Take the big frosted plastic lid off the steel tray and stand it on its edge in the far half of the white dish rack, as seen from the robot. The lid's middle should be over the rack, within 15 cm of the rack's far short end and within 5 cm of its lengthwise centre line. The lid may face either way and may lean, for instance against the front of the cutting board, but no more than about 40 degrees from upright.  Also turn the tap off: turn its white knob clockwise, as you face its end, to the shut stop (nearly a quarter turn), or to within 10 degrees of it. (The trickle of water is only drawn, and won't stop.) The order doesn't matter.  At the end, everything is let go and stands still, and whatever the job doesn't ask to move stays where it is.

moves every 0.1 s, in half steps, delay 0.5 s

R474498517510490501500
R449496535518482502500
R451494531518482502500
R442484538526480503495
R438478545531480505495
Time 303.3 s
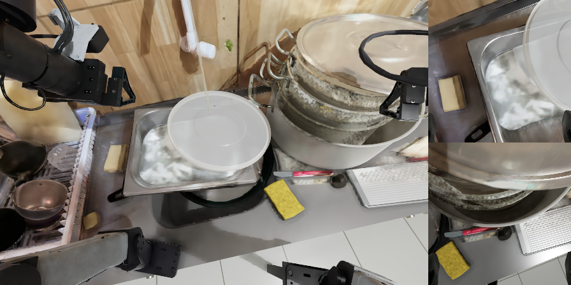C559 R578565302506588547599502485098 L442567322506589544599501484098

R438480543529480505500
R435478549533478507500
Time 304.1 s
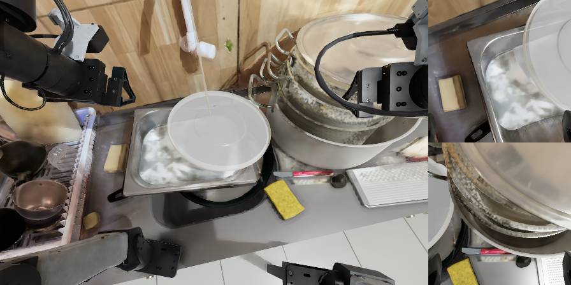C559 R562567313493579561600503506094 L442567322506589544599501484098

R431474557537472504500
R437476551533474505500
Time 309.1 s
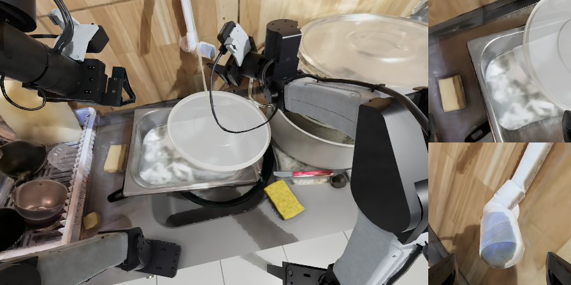C559 R493578370420509559551458575069 L442567322506589544599501484098

R487502507497496506500
R487502509497496506500
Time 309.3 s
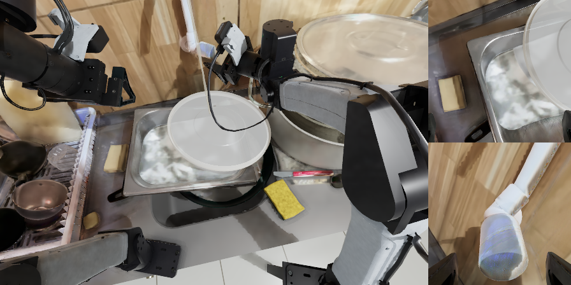C559 R491577371418506557550457575069 L442567322506589544599501484098

R489504509497496506500
R495504507496498504495
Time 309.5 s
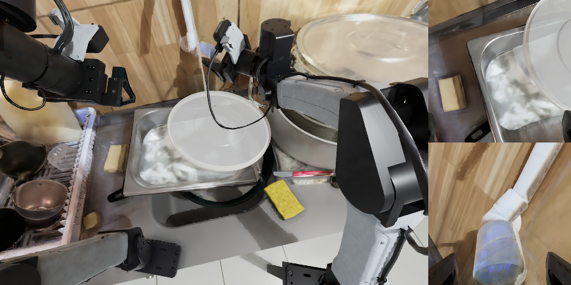C559 R490577372417505556549457576069 L442567322506589544599501484098

R498504504496498504495
R500502502494500503490
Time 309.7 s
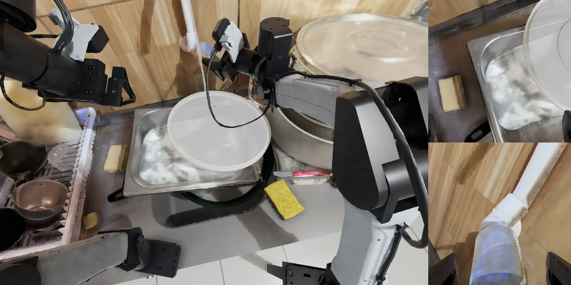C559 R489576373416503555548456576069 L442567322506589544599501484098

R502502502494500503490
R502504502494502503490
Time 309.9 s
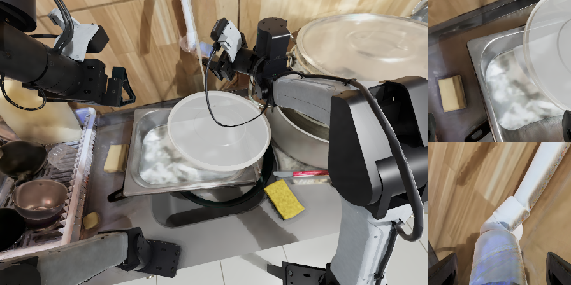C559 R488576374416502554548456576069 L442567322506589544599501484098

R502506502494502503490
R502506502494502503490
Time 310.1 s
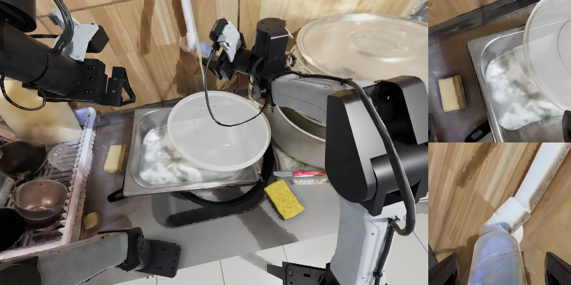C559 R488576374415502553547456577064 L442567322506589544599501484098

R502506502496502502490
R502506502496500500490
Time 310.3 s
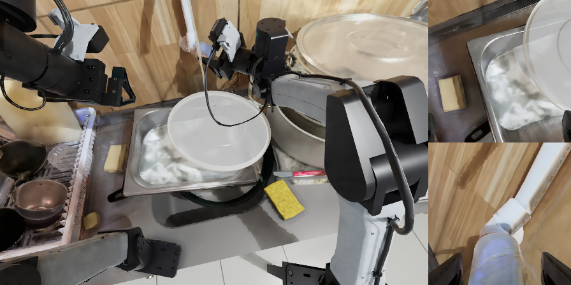C559 R488576374415502553547456577059 L442567322506589544599501484098

R502504500498500500490
R504504504500502500490
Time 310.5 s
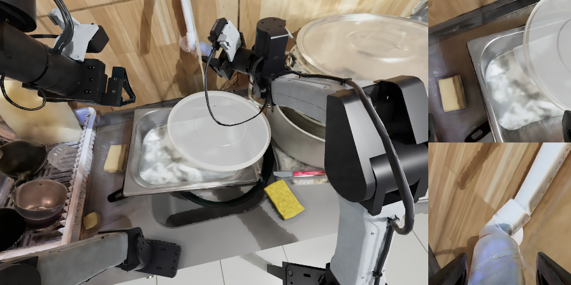C559 R488576374415501553547457577050 L442567322506589544599501484098

R504502504500504500490
R504502504500504500495
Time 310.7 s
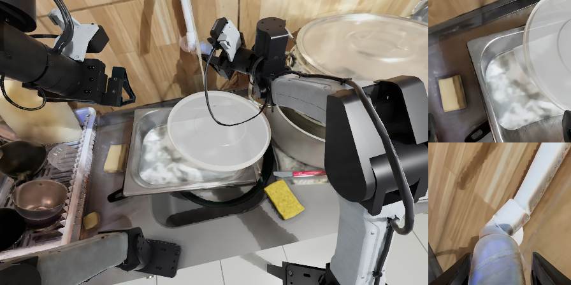C559 R488576374415501553548458577043 L442567322506589544599501484098

R504502504500504500495
R504502504477504514495
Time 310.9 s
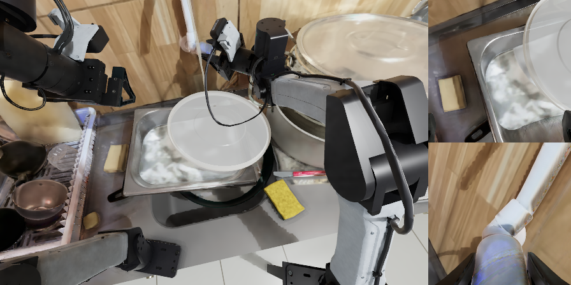C559 R487576373414502552547459578037 L442567322506589544599501484098

R504502504455504529505
R504502504421502550500
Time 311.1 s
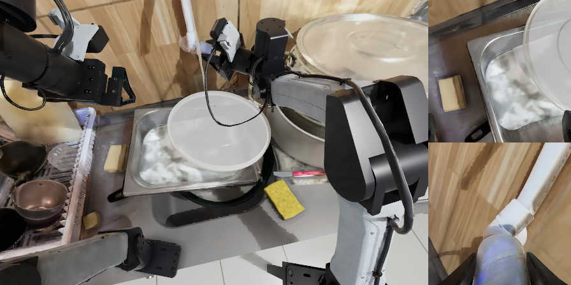C559 R487576373414502552547459578037 L442567322506589544599501484098

R504502504398502565500
R504502504381502576500
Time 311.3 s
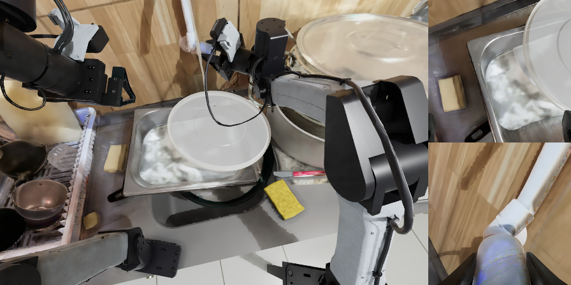C559 R487576373414502552547459578037 L442567322506589544599501484098

R502502502370502584500
R502502502370502584500
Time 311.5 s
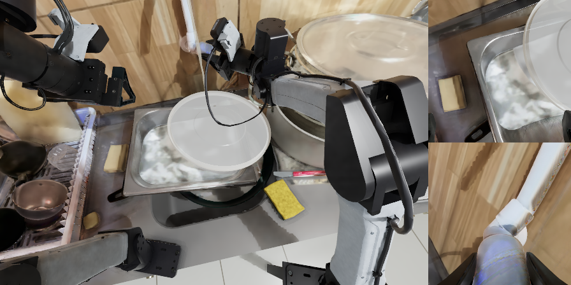C559 R487576374415501552548467581037 L442567322506589544599501484098

R502502502372502581500
R502502500385502572500
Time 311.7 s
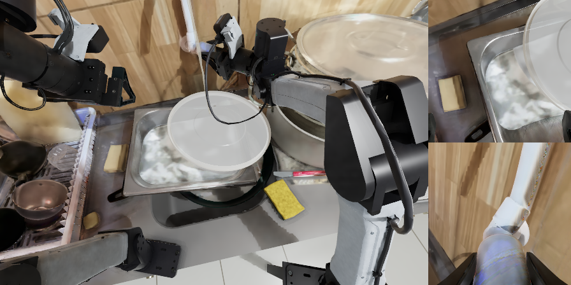C559 R488577374415501552552491585037 L442567322506589544599501484098

R502502500398502565500
R502502500430502543500
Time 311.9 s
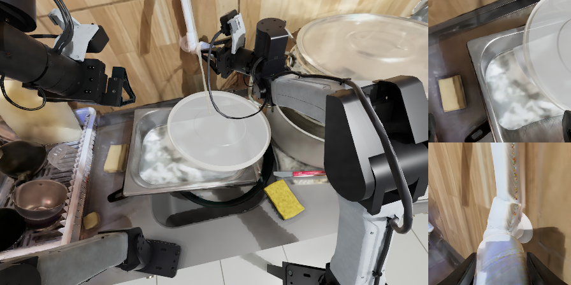C559 R488577375415500553551525582037 L442567322506589544599501484098

R500502500458502524500
R500502498473500515500
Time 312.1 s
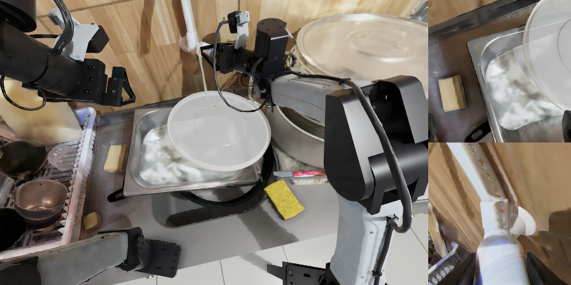C559 R488577375416499554543558569038 L442567322506589544599501484098

R500502498479500512500
R500502498483500510500
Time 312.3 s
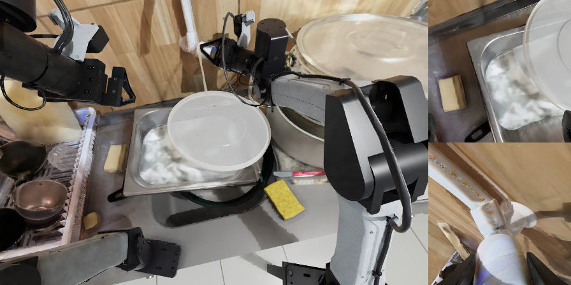C559 R488578375416499554532580551038 L442567322506589544599501484098

R500502498485500508500
R500502496488500505500
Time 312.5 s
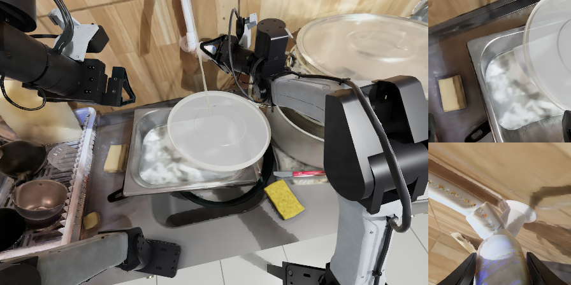C559 R488578375416499555527586543037 L442567322506589544599501484098

R500502496492500503500
R500502496494500501500
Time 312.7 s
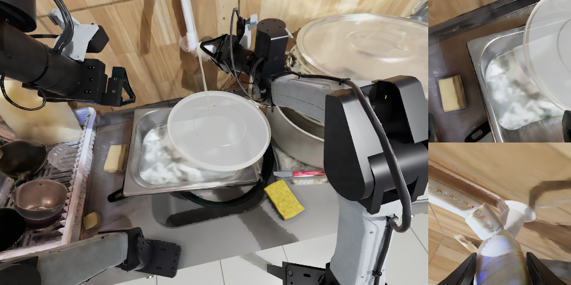C559 R489578375417499555525588541037 L442567322506589544599501484098

R500502496
R500502496
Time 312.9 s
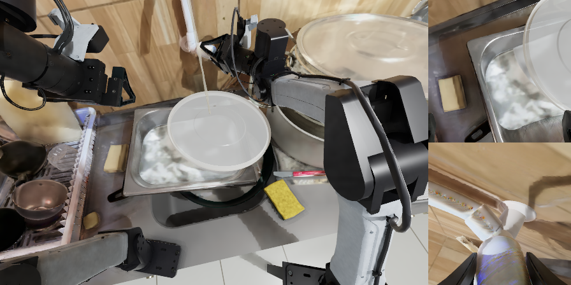C559 R489578376417499556524589538037 L442567322506589544599501484098

R500502496
R500502496
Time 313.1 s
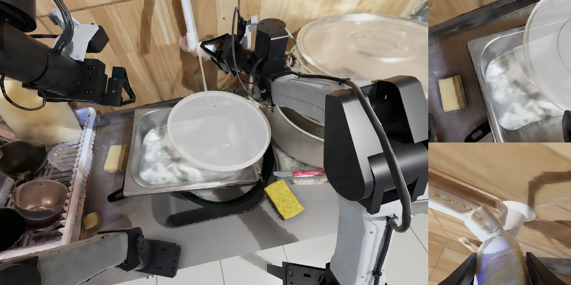C559 R489578376417499556523590536037 L442567322506589544599501484098

R500502496498498498534
R500502496498498498534
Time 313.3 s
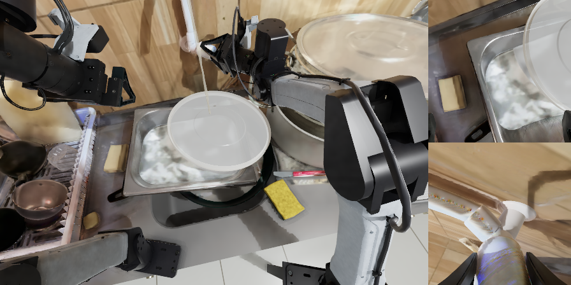C559 R489578376417499556522591536037 L442567322506589544599501484098

R498494496506498497520
R498480498516498496500
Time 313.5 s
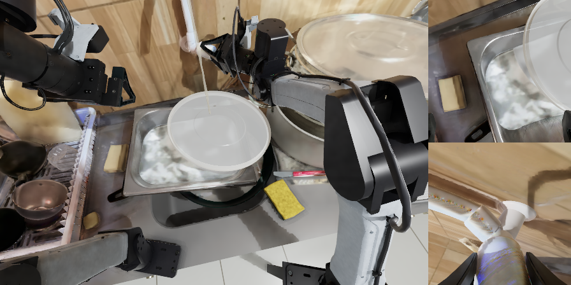C559 R489578376417499556522591536037 L442567322506589544599501484098

R498474498518498498500
R498474498518498498500
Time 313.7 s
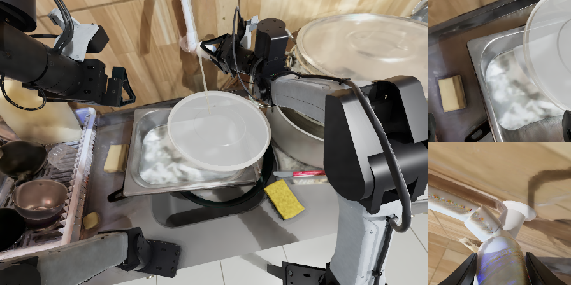C559 R489579375417500556522592532050 L442567322506589544599501484098

R498476498516498498500 L508514495497496490500
R498478498514498499500 L515526490496492478500
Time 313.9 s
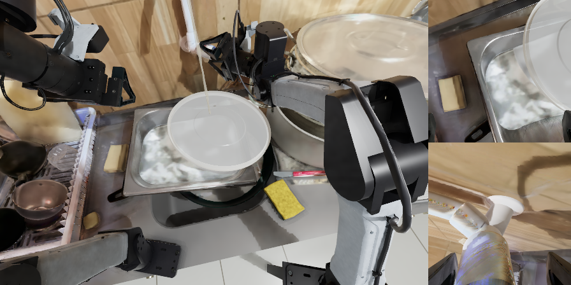C559 R489582375417503556522594527069 L442567322506589544599501484098

R498480498510498499500 L524540483493486467492
R500484498506498501500 L528542481494482456492
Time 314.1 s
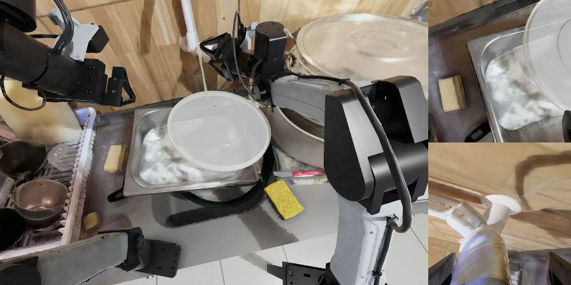C559 R489582375417503556522594527069 L442567322506589544599501484098

R517486488 L535540484495480452491
R534488476 L537538486495480450495
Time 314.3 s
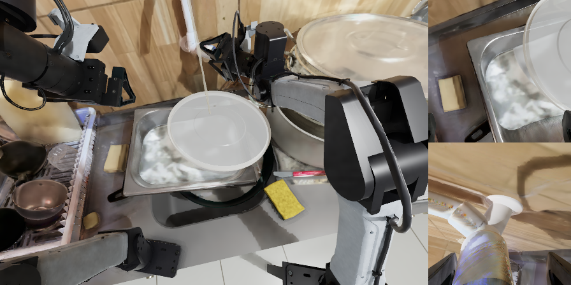C559 R489581375417502556523593530069 L442567322506590544599501484098

R552490462499506494500 L539536490495480448494
R566494459497512488500 L539536492495480448500
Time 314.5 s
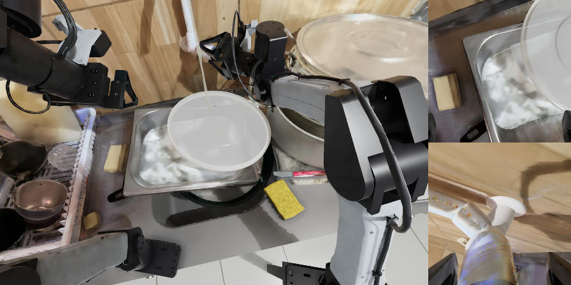C559 R489581375417501556523592532069 L443571320510591541599495487095

R574492454494520481500 L538532494495480450493
R572494452489524475500 L538528494495482452495
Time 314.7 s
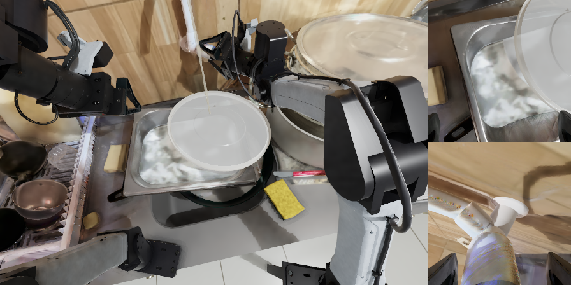C559 R489580375417500556523591534069 L444575318517590539599485492089

R558510462486524477500 L530516499498486460500
R561522464481524476500 L528516499498486462495
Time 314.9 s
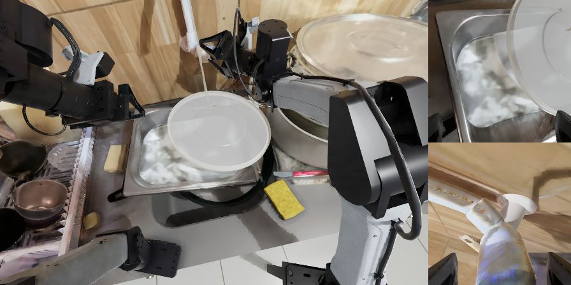C559 R491577372417500555523591535069 L447579317525589538596474498085

R566538461477526474500 L526518499498488462495
R572546460473528473500 L526520497498488462500
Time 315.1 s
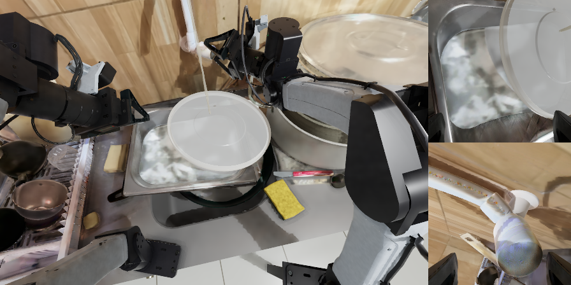C559 R496573367419500558527589537069 L449583315533587537593463504082

R578536456475528474500 L526520497496488462495
R580532454477526474500 L526520499498488462495
